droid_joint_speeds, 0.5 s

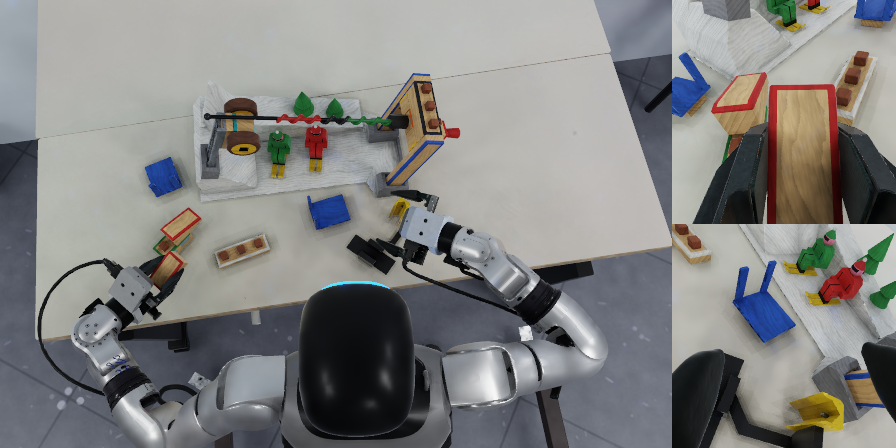R joints -19 -62 17 -35 34 23 25, 267 -63 109, 47 78 -41, 88 -37 31, 77. L joints 14 50 40 15 -31 -9 -77, 209 304 73, 72 -60 -34, -67 -72 -15, 31. Camera -32 36 1013, 31 -1 -95, -4 -100 0

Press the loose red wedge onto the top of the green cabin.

[0.00, 0.00, 0.00, 0.00, 0.00, 0.00, 0.00, 0.05, 0.06, 0.04, -0.05, -0.03, -0.06, -0.02, 0.07, 0.78]
